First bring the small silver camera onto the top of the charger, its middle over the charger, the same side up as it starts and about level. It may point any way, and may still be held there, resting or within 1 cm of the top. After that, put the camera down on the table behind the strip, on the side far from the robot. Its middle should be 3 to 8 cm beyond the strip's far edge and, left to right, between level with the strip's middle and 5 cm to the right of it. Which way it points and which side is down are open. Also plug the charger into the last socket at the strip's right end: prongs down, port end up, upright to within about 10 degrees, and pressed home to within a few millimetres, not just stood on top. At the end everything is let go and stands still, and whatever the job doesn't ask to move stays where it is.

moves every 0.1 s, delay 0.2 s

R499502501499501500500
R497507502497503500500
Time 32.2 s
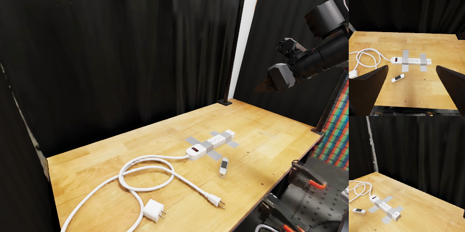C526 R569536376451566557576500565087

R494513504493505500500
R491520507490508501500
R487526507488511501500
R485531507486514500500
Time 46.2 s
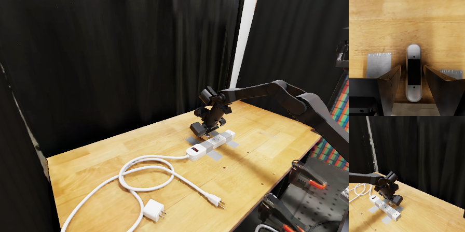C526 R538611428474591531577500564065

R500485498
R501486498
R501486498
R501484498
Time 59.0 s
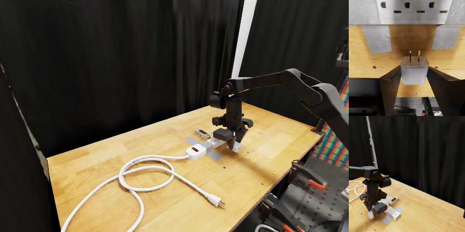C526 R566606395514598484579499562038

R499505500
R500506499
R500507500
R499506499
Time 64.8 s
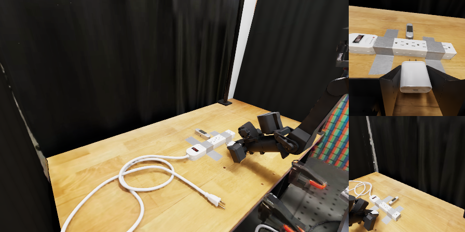C526 R564605400452560564574489566038

R501488506491495482490
R503489506491495482490
R503488506491494483490
R503487507491494483490
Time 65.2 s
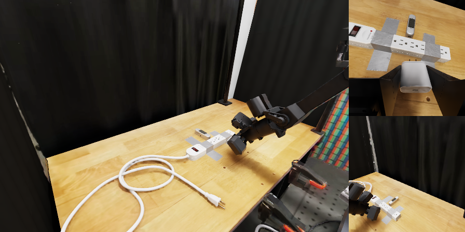C526 R564600402465578552566480573038

R501493504494496490490
R500498501497498497490
hold
hold
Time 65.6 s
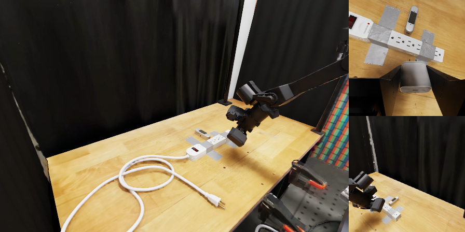C526 R565597404474586544558477579038

hold
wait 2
R499499502501499499490
R499500505501497496490
R499501508501494492490
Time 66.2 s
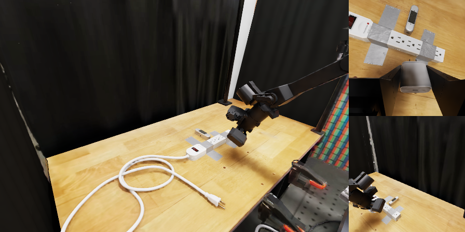C526 R565597404474586544558478579038

R500500513501491488490
R500500516501487484490
R500499519501484481490
R501500521500483479490
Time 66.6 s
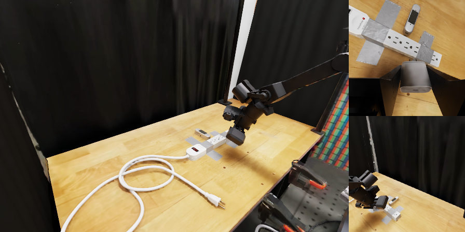C526 R565597409482589542543469585038

R502501521499481478490
R503501520498479477490
R504501518497477477490
R505500516496477477490
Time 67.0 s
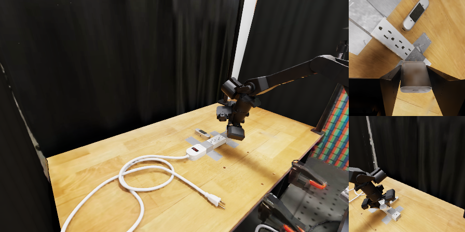C526 R565598418498592538508462592038

R506501514495477477490
R507501513494478478490
R507500510493479480490
R507500507493480482490
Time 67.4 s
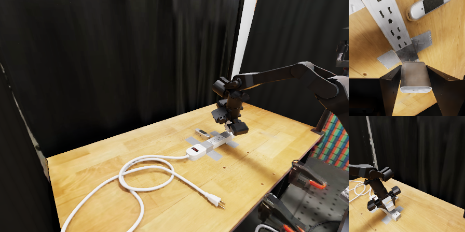C526 R567598424515593534467472590038

R507500506494483484490
R506500504494486487490
R504501502495490490490
R502500501497494495490
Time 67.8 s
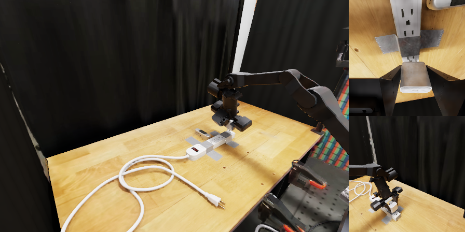C526 R569598427527591531442490581038

R501501500499497498490
hold
hold
hold
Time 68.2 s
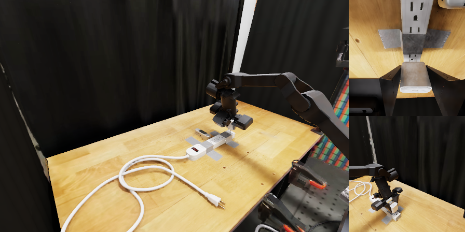C526 R570599427530591530437495578038

hold
R500502500
R501505501
R500505501499500499490
R499505501
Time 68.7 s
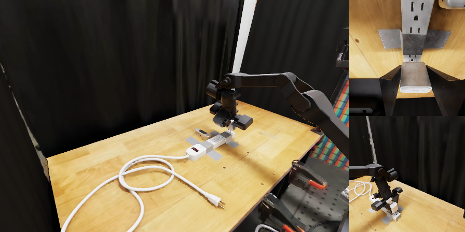C526 R570599427529591530437495578038

R499505500
R500504501
R500503501
R500505500
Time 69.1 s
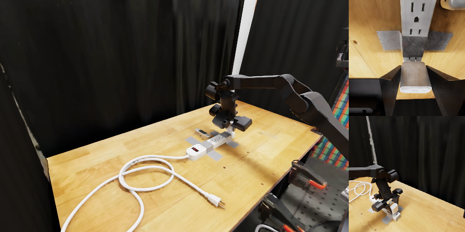C526 R570601427530591529437496578038

R500505500
R500505501499500499490
R500504501
R500505500
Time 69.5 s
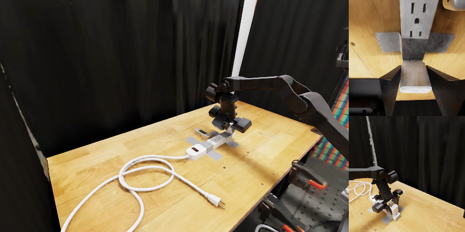C526 R570603427530591529437496578038

R500506500
R500508500
R500509500
R501510500
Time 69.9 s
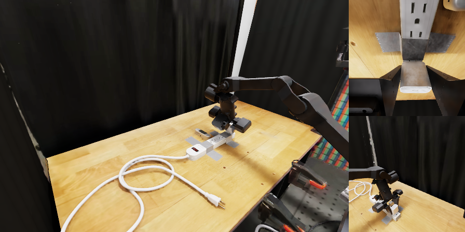C526 R570603427531591529437497577038

R501509500
R499509500
R500508499
R500508499
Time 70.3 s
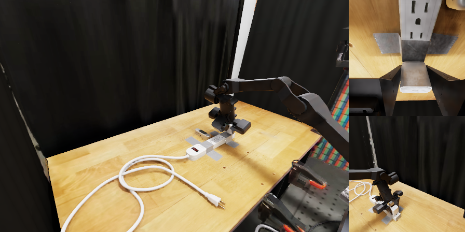C526 R570605427531590529437497578038

R500509499
R501509499
R500508499
R500509499
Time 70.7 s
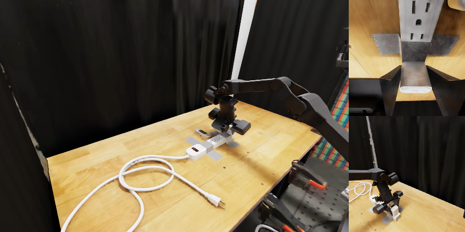C526 R570605427531590530437496578038

R501509500
R501509499
R500505499
R501501499
R501499499
R500497500
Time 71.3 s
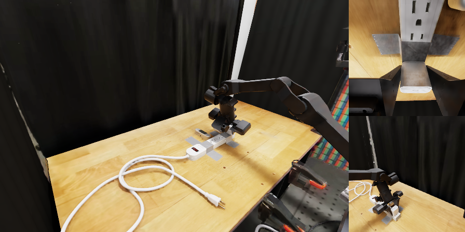C526 R570605427531590530437497577038

hold
hold
hold
hold
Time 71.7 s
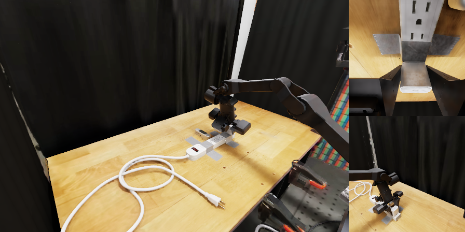C526 R570605427531591528437497578038

R500500499499500500525
R499499500499500500525
R500499500500500500524
R500499500500500500505
R499496499
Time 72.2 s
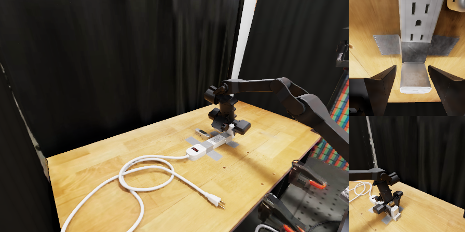C526 R570605427531591528437498578064

R498494498500500500505
R497489496501500500505
R496487495
R496486494501500501500
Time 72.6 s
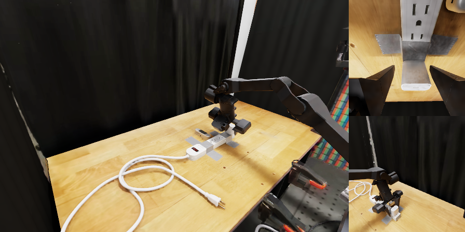C526 R569603426531591528437497577066

R497486495
R497490496
R497490497501500501500
R497488495
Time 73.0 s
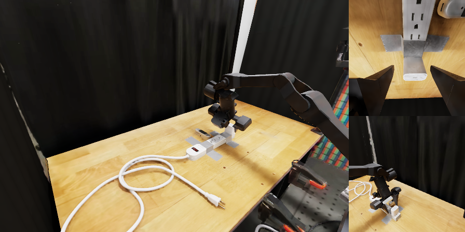C526 R568598424530591529437496578066

R497489496
R499495498
hold
hold
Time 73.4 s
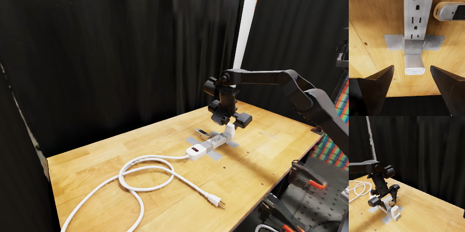C526 R567594423529591530437495577066

hold
hold
hold
hold
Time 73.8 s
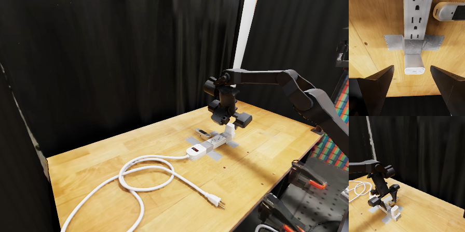C526 R567594423529591530437495577066

hold
hold
hold
hold
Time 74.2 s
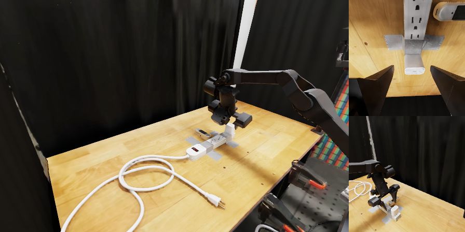C526 R567594423529591530437495577066

hold
hold
hold
hold
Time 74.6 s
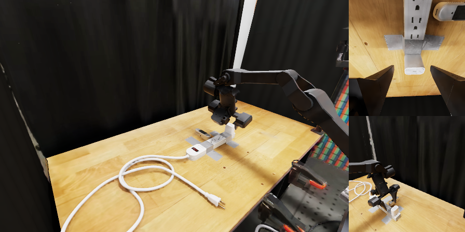C526 R567594423529591530437495577066

done
